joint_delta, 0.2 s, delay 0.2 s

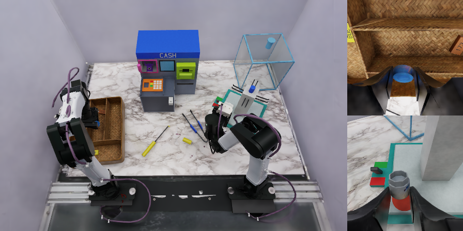R joints 36 107 29 67 65 10, 370 -219 84, 86 -50 -10, -50 -87 1, 27. L joints 18 98 75 -63 -13 -78, 296 410 102, -3 25 -97, 99 11 0, 31. Camera -160 21 979, 49 1 -87, 0 -100 -1

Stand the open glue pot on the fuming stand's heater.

R488499513473513519473 L500500500500500500469
